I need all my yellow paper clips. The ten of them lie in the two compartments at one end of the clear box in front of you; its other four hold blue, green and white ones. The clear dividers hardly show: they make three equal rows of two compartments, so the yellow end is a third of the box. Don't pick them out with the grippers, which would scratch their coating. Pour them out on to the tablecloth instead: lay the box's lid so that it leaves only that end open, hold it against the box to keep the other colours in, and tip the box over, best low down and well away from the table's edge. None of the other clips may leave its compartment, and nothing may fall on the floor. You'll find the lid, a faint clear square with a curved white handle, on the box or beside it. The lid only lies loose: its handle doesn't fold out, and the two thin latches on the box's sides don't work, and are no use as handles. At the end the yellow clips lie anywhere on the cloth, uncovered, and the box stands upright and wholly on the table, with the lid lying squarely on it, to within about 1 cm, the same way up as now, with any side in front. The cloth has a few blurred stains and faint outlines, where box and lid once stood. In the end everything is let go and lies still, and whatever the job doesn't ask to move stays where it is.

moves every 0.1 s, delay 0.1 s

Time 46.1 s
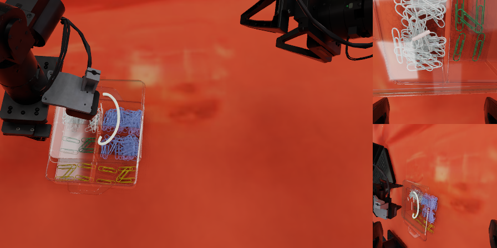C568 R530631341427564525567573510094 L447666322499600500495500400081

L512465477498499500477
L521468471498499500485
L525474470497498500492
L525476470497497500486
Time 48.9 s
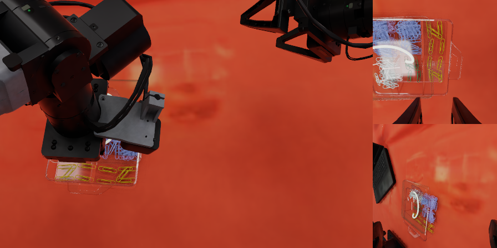C568 R530631341427564525567573510094 L470642300499600499496499400028

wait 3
L497505500
L493511498
L485523496
L478535493
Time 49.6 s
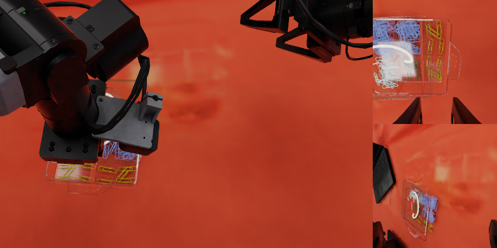C568 R530631341427564525567573510094 L470643299500600499496499400028

L480534496
L481535499
L482536501
L482535500
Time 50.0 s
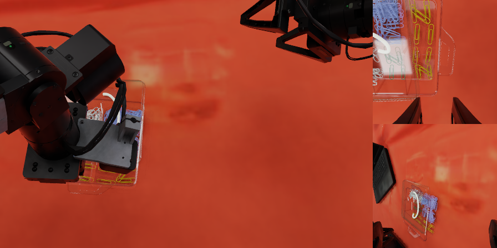C568 R530631341427564525567573510094 L462652295498600497498497400028

L484532500
L487528502502502499500
L492525503502502499500
L496522503
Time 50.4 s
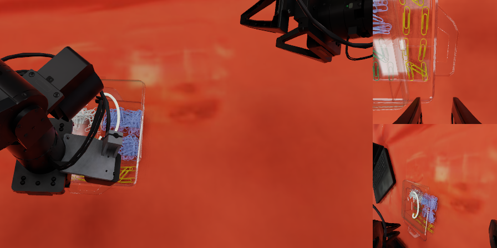C568 R530631341427564525567573510094 L456661294498600497498497400028

L499528503
L499536503
L498537502
L498533502
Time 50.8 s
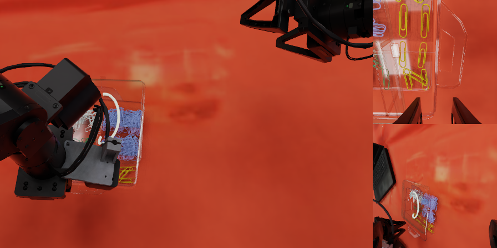C568 R530631341427564525567573510094 L456668294500600499497499400028

L499522503
L499515503
L497511501
L495511499
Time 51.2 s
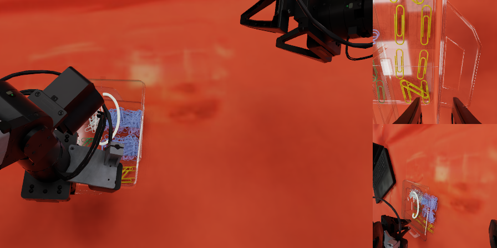C568 R530631341427564525567573510094 L456672295501600500497500400028

R497502499499499501500 L494511497498501502472
R493503498498499502500 L494511497498501502472
R480509495495497507500 L495510497498501502489
R467514491492495511500 L495509498
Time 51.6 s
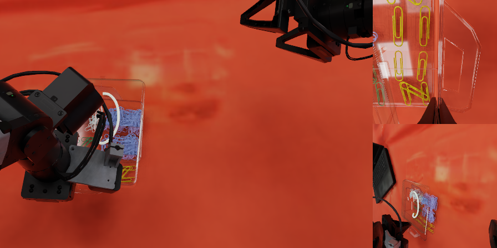C568 R530631341427563525567574510094 L456672295501600500495500400002

R469514492492495510500 L495509498498499502500
R465512488491494512500 L495509498498498502500
R464509487491494513500 L495509498498498502499
R465509486491494513500 L495509498498498502499
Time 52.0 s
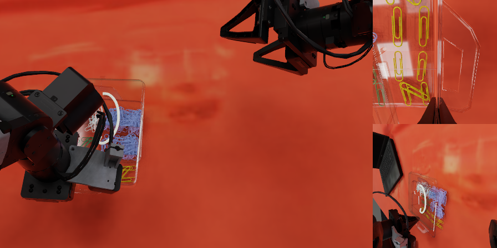C568 R522637338421559516560580506094 L456672295501600500495500400002

R461511484490493514500 L495508498499499502498
R460510483490493515500 L495507498499498502498
R466507486492494513500 L495507498498498502498
R467504490494495514500 L495498498498498502498
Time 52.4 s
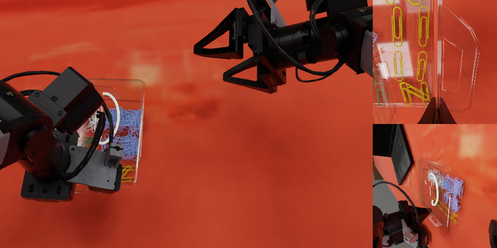C568 R511642332414550505550586501094 L456672295501600500495500400002

R468501495496497514500 L495489498499498502498
R467501497498498515500 L495475502499498502498
R466500499499498515500 L496461507499498502498
R475497502501499512500 L498462508
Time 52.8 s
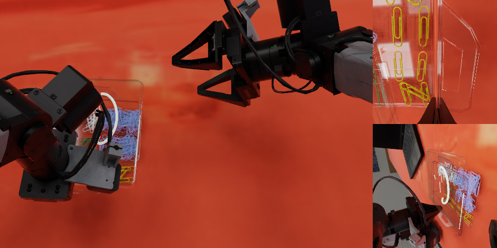C568 R502645329409540500540591497094 L455671294499600497496497400002

R477494504502499511500 L501460518502498499498
R479493504502500510500 L500460524503498499498
R478496502502499510500 L500459528502498499498
R479499500501499509500 L501462527
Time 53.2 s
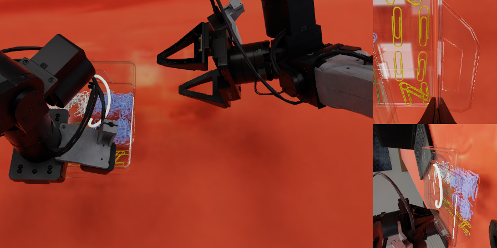C568 R496646330405532500532595498094 L454660299499600497500497400002

R481498500501499508500 L501467522502500500498
R483496500501500508500 L500476512
R484494500502500507500 L500483506
R483495500502499508500 L500489503
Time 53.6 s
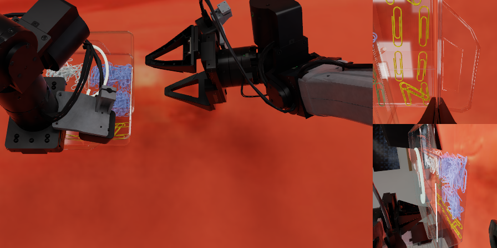C568 R492647330403526500526597497094 L455653306499600497501497400002

R481496500501500508500 L501490504
R480497500501500508500 L502490507
R480496499501500508500 L502491507503500499498
R480495501502501509500 L502494506
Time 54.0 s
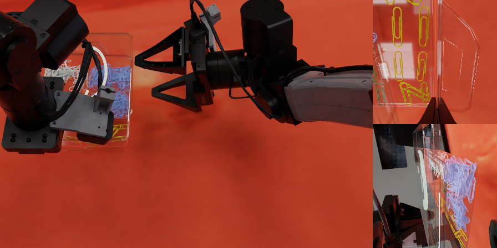C568 R487647330402519499519598497094 L455652305499600496501496400002

R481494502502501509500 L500497503
R479495503502502509500 L500499502
R477495503502502509500
R474494503503502509500
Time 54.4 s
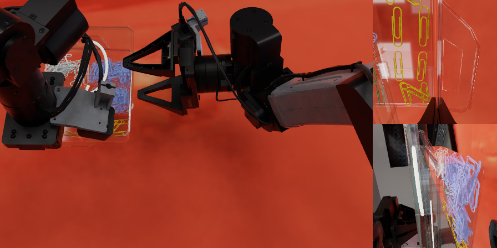C568 R482648329401513498513599496094 L455651306499600498501498400002

R475493505503502508500
R477490506504502508500
R481489507504503507500
R484490506504503506500
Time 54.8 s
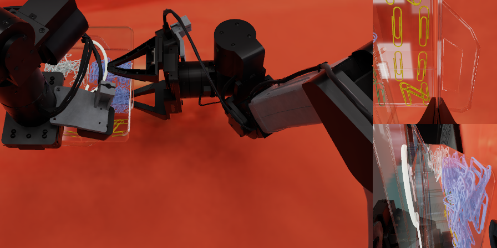C568 R476650328400508497508600495094 L455651306499600498501498400002

R487492505503502505500
R488493505503502505500
R487494505502502504500
R486495504502502504500
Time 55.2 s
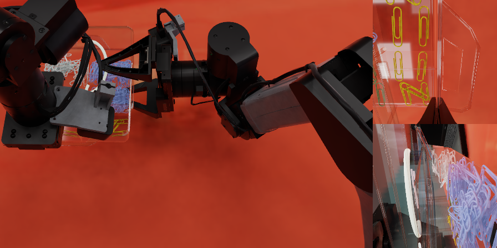C568 R473649329400505498505600496094 L455651306499600498501498400002

R487495503502502504500
R490494503502502504500
R493494503502502503500
R494493504502502503500
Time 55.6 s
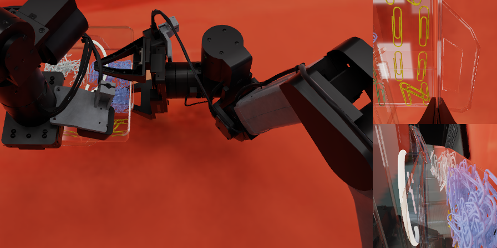C568 R471650329400504498504600496094 L455650306499600498501498400002

R494493503502502503500
R494494503502502503500
R495495502502501502500
R497497502
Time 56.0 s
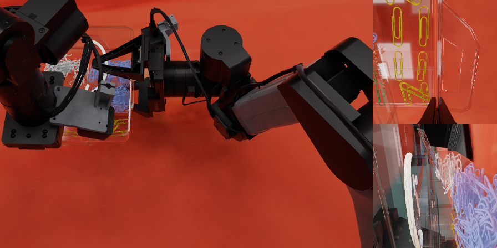C568 R470649329400502499502600497094 L455651306499600498501498400002

R499499502
hold
hold
hold
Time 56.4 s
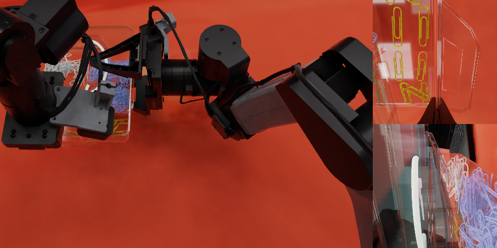C568 R469648330400501499501600498094 L455651306499600498501498400002

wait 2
R500504499
R500507499
R500508500
R500508500
R500503500501500501460
R500500500501500501460
